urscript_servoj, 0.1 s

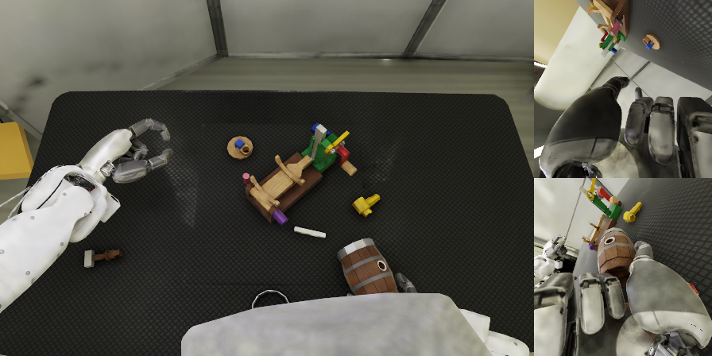R joints -30 -54 80 113 82 -29 -34, 292 -160 60, 93 36 -9, 36 -93 0, 90, tips -55 -47 201, -53 -152 200, -18 -77 99, 1 -78 93, 19 -85 82. L joints 53 -61 18 77 -62 -10 16, 545 252 149, 29 -82 -49, 95 32 2, 21, tips -45 82 195, -43 111 195, -21 74 101, -1 77 95, 18 83 84. Camera 176 52 786, 42 0 -91, 1 -100 0
servoj([-0.5255, -0.9430, 1.3920, 1.9805, 1.4372, -0.4995, -0.5951]) # right
rq_move(13) # right
set_thumb([-0.055, -0.047, 0.201]) # right
set_index([-0.053, -0.152, 0.200]) # right
set_middle([-0.018, -0.077, 0.099]) # right
set_ring([0.001, -0.078, 0.093]) # right
set_little([0.019, -0.085, 0.082]) # right
servoj([0.9321, -1.0612, 0.3056, 1.3486, -1.0893, -0.1748, 0.2861]) # left
rq_move(198) # left
set_thumb([-0.045, 0.082, 0.195]) # left
set_index([-0.043, 0.111, 0.195]) # left
set_middle([-0.021, 0.074, 0.101]) # left
set_ring([-0.001, 0.077, 0.095]) # left
set_little([0.018, 0.083, 0.084]) # left

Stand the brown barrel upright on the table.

servoj([-0.5277, -0.9392, 1.3864, 1.9777, 1.4364, -0.4893, -0.5934]) # right
rq_move(49) # right
set_thumb([-0.053, -0.052, 0.202]) # right
set_index([-0.050, -0.146, 0.201]) # right
rq_move(191) # left
set_thumb([-0.045, 0.083, 0.195]) # left
set_index([-0.043, 0.110, 0.195]) # left
